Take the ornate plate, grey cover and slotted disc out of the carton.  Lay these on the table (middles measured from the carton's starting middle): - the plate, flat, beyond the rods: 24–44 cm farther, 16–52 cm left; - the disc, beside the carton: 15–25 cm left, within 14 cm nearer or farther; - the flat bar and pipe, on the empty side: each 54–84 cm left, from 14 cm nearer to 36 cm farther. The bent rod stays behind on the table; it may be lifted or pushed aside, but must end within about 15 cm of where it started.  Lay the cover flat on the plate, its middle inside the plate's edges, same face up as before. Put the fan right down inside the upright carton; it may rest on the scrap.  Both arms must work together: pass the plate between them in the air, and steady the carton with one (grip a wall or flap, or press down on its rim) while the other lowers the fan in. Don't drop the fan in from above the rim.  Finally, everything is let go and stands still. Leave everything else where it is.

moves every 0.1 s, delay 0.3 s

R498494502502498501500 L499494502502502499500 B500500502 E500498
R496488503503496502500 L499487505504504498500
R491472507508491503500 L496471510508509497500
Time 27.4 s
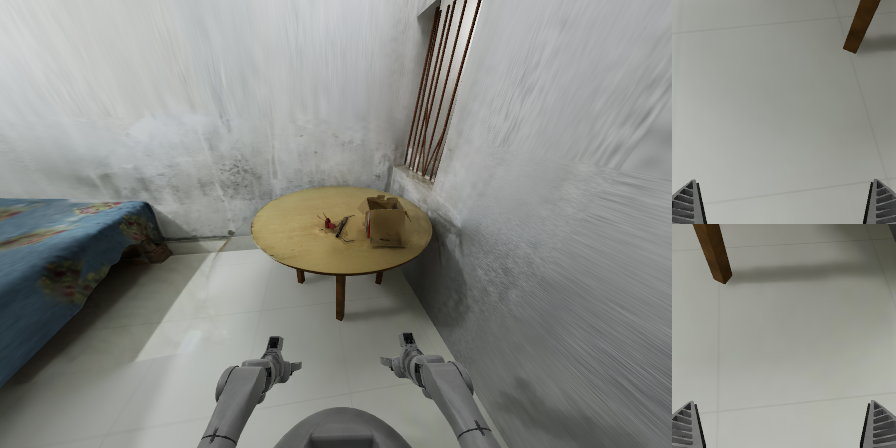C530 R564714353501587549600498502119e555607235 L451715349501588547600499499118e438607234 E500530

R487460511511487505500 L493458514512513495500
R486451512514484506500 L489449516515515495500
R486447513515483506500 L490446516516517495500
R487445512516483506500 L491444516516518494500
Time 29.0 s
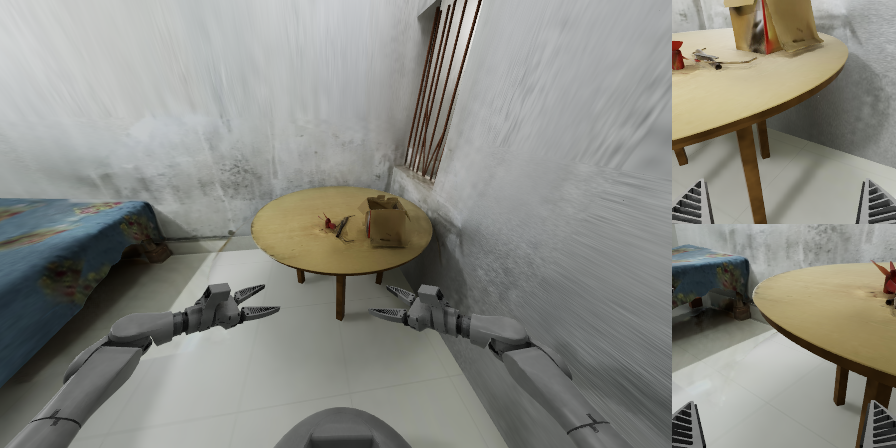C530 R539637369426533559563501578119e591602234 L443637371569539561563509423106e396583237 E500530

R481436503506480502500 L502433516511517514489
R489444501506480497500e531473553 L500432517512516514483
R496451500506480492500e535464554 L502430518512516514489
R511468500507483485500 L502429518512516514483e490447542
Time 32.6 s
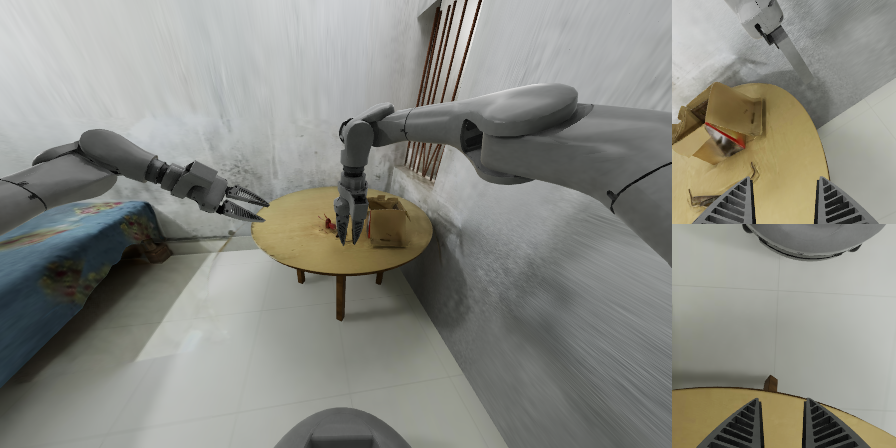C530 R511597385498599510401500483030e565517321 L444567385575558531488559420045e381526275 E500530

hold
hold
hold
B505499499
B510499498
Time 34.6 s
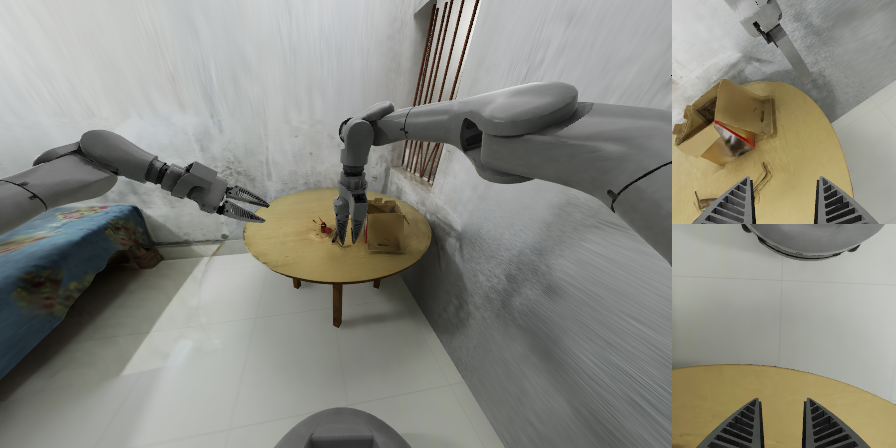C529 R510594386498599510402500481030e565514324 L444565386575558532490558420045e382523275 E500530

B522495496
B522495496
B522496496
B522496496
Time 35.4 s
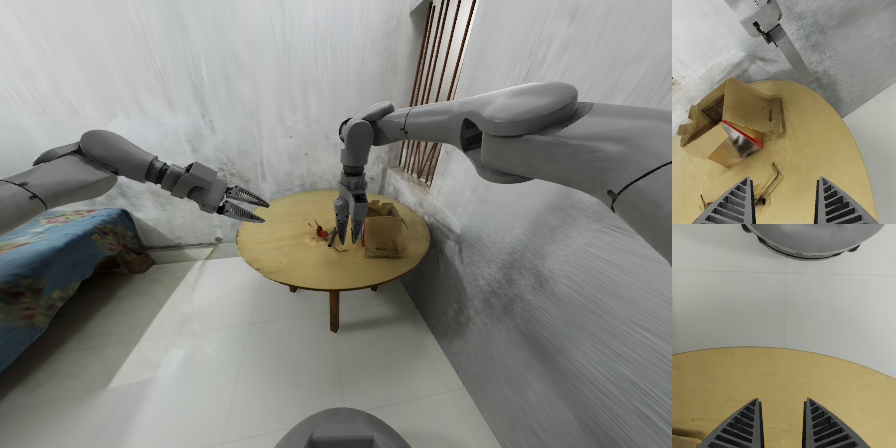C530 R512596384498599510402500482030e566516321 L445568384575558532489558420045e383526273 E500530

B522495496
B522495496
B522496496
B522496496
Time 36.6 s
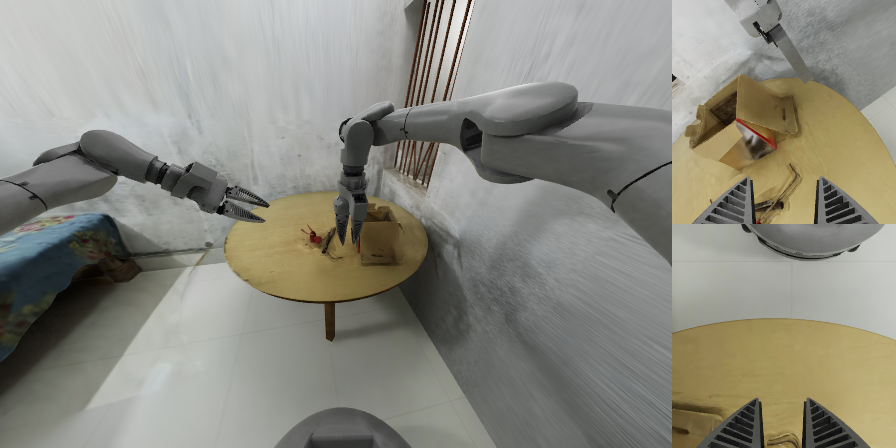C530 R512594390498599510402500482030e566514327 L445566390575558532489558420045e383524280 E500530

B522496496
B522496496
B522495496
B522495496
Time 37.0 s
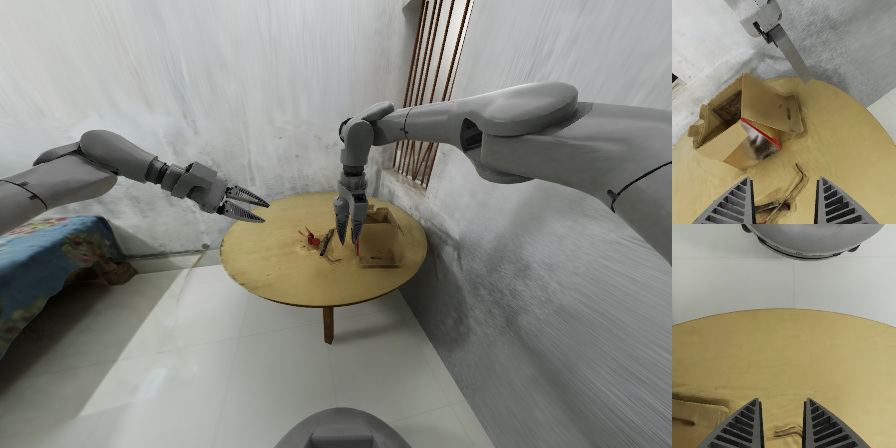C529 R511592386498599510402500481030e566512323 L445563385575558532490558419045e383521274 E500530

B522495496
B522495496
B522496496
B522496496
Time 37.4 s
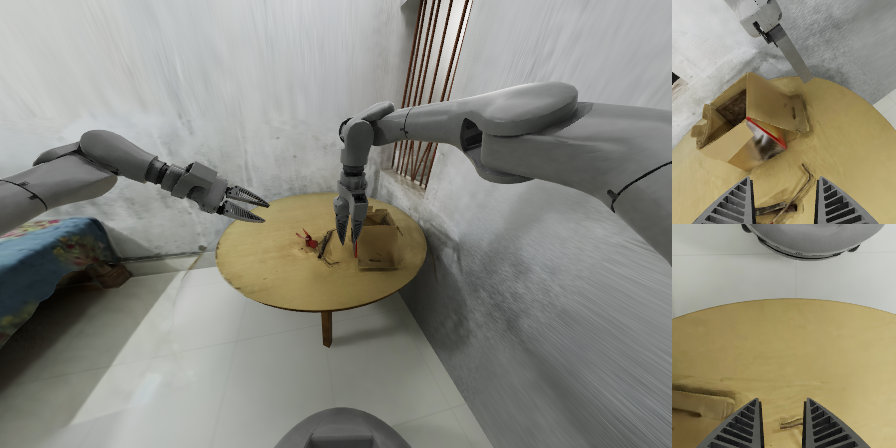C529 R510593387498599510402500481030e565514324 L443565386575558532490558419045e382523275 E500530

B522496496
B522496496
B522495496
B522495496
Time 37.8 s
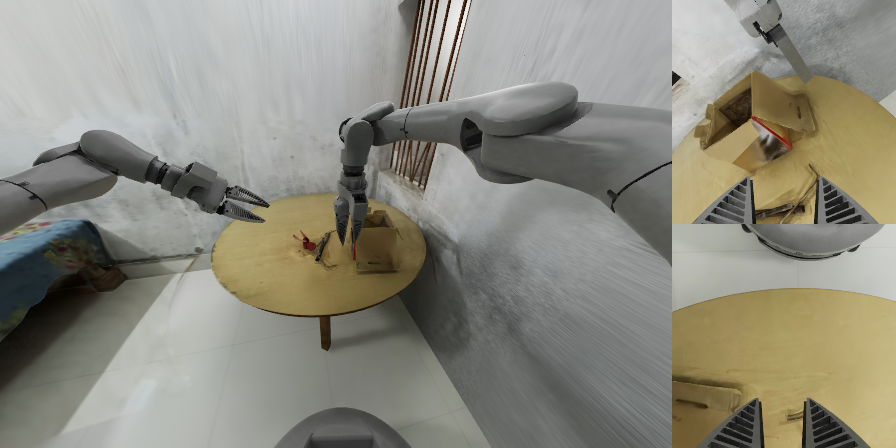C530 R511593388498599510402500481030e566513325 L445565387575558532489558420045e383523277 E500530

B522495496
B522496496
B522496496
B522496497
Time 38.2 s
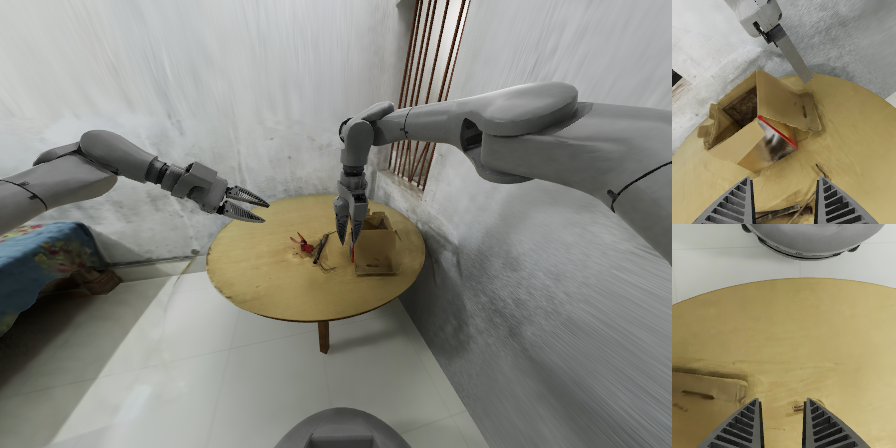C530 R511596386498599510402500481030e565516323 L444567386575558532489558420045e382525275 E500530

B522496496
B522495496
B522495496
B522495496
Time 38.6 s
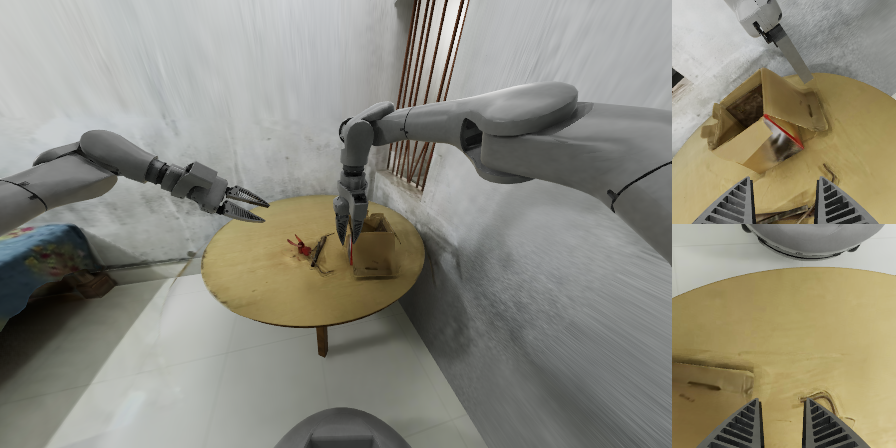C530 R513593382498599510402500482030e567513319 L447565382575558531489558420045e384523272 E500530

B522496496
B522496496
B522496496
B522496496
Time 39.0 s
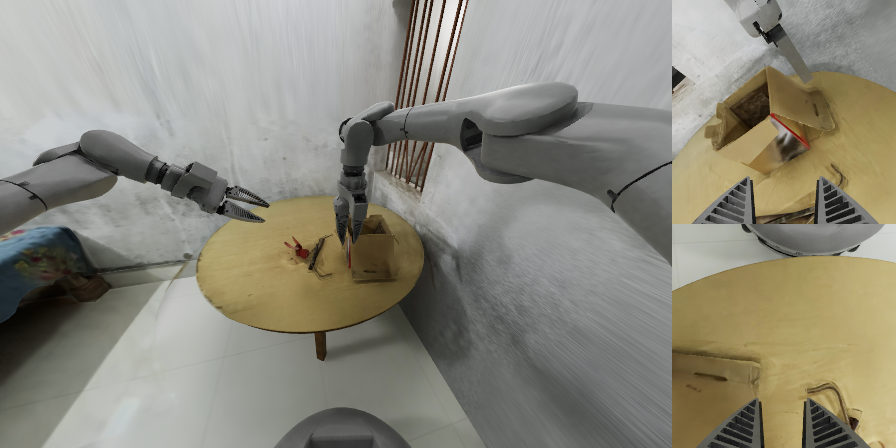C530 R513592388498599510402500482030e568512325 L447563388575558531489558420045e384521278 E500530

B522495496
B522495496
B522495496
B522496496
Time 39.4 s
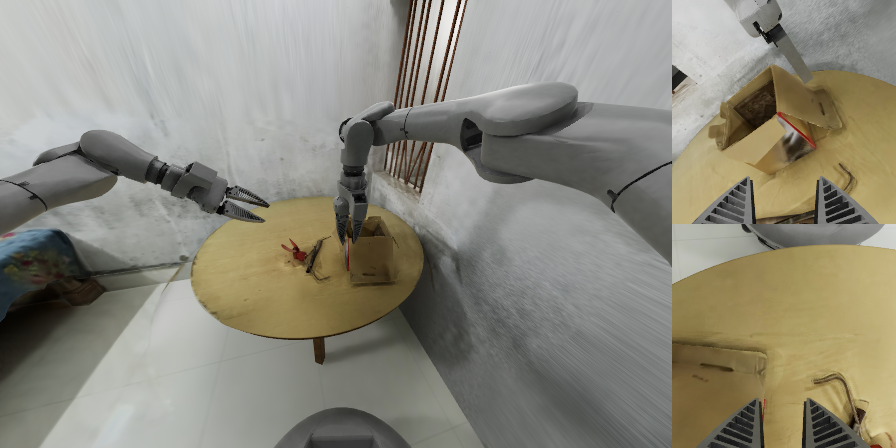C530 R508597388498599510402500481030e563517325 L441568387575558532490558419045e379526277 E500530

B522496496
B522496496
B522496497
B522496497
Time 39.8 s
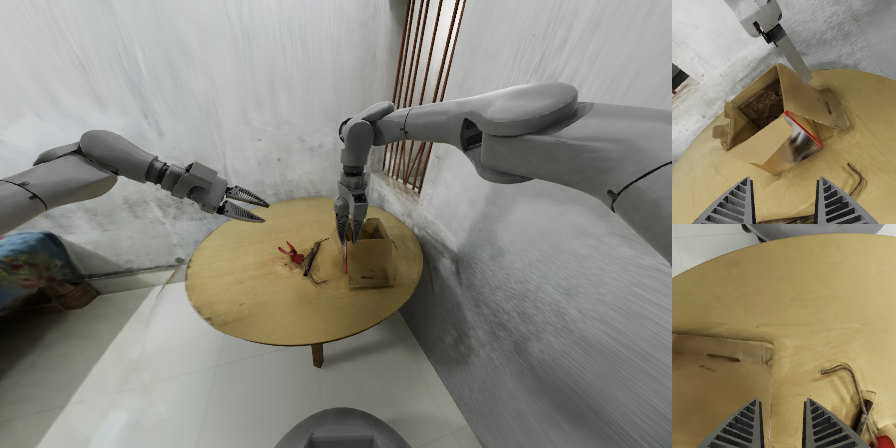C530 R515597388498599510402500482030e569517325 L448568388575558532489558420045e386526277 E500530

B522495496
B522495496
B522495496
B522496496
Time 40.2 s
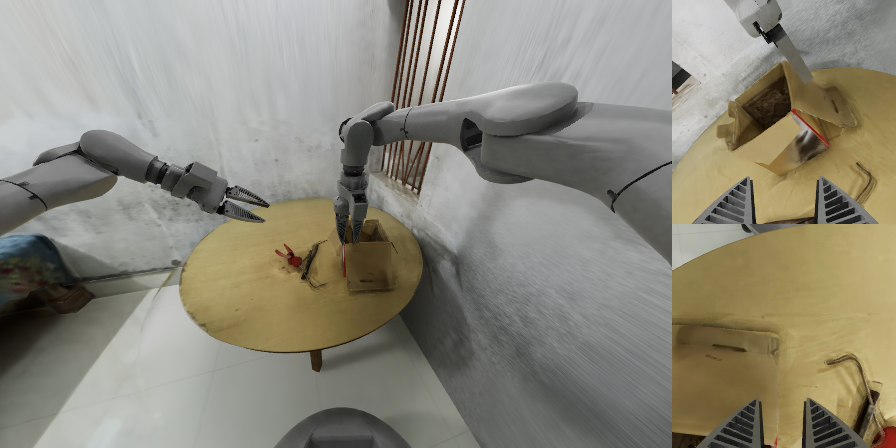C530 R514592382498599510402500481030e569512319 L448563381575558532490558419045e386521271 E500530

B522496496
B522496496
B522496496
B522496496
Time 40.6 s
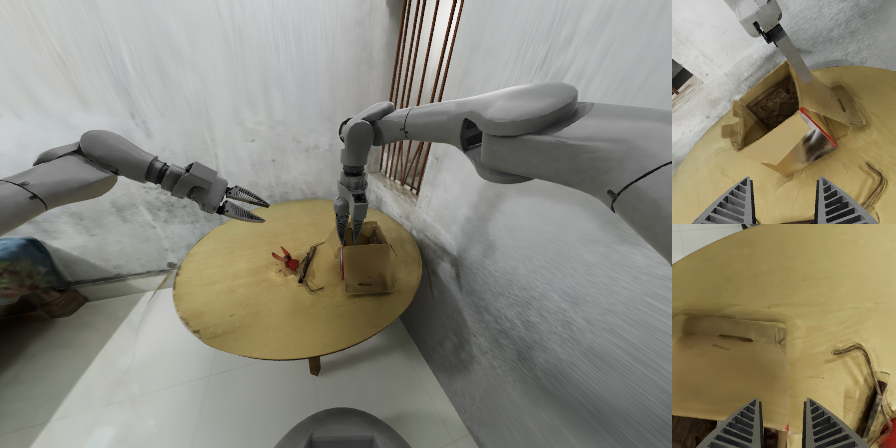C529 R509595389498599510402500482030e563515326 L442566388575558532489558420045e380524278 E500530

B522496496
B522495496
B522495496
B522495496
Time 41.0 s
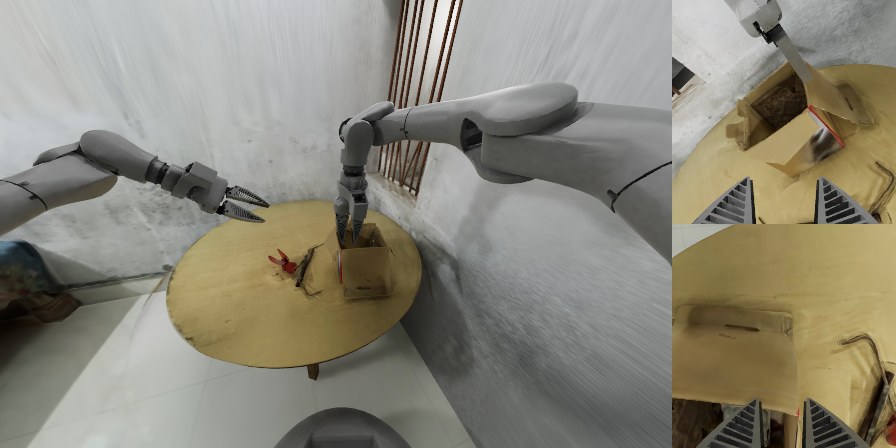C530 R511594385498599510402500481030e566514323 L444565385575558532490558419045e382523274 E500530

B522496496
B522496496
B522496496
B522496496
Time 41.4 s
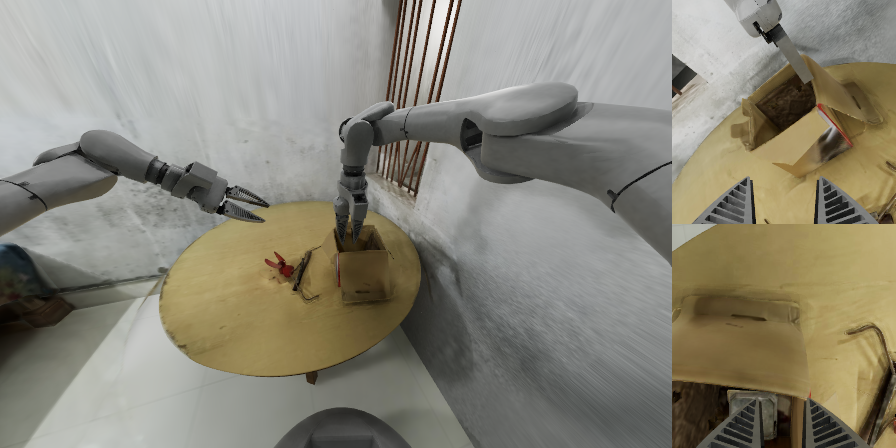C530 R511598386498599510402500482030e565518322 L444569385575558532489558420045e382527275 E500530

B522496496
B522496496
B523496496
B523495496
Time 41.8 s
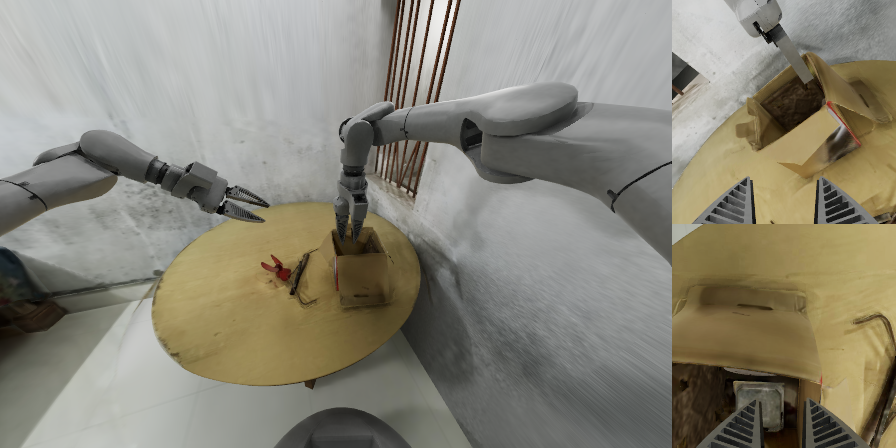C530 R508594383498599510402500481030e563514320 L442566382575558532489558419045e380524271 E500530

B523495496
B522495497
B522496496
B522496496
